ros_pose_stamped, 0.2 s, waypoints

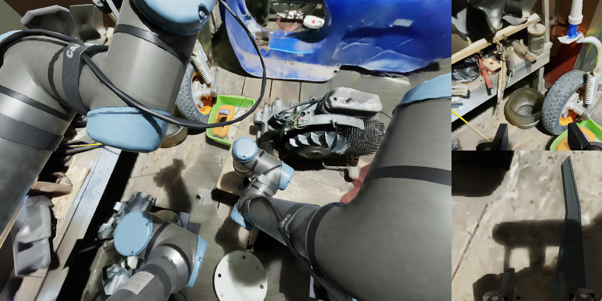R 288 51 28, 0 0 -100, -93 -37 0, 48. L 383 270 547, 43 59 -68, 80 -60 -1, 62. Camera 76 -5 850, 35 18 -92, 21 -97 -11
right_pose: {position: {x: 0.2882, y: 0.0506, z: 0.0280}, orientation: {x: -0.828, y: 0.560, z: 0.000, w: 0.002}}
right_gripper: {position: 0.0482}
left_pose: {position: {x: 0.3832, y: 0.2698, z: 0.5473}, orientation: {x: -0.820, y: -0.409, z: -0.355, w: 0.184}}
left_gripper: {position: 0.0620}

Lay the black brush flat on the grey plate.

right_pose: {position: {x: 0.2781, y: 0.0088, z: 0.0267}, orientation: {x: -0.815, y: 0.579, z: 0.000, w: 0.001}}
right_gripper: {position: 0.0477}
left_pose: {position: {x: 0.3830, y: 0.2698, z: 0.5474}, orientation: {x: -0.820, y: -0.409, z: -0.355, w: 0.184}}
left_gripper: {position: 0.0624}
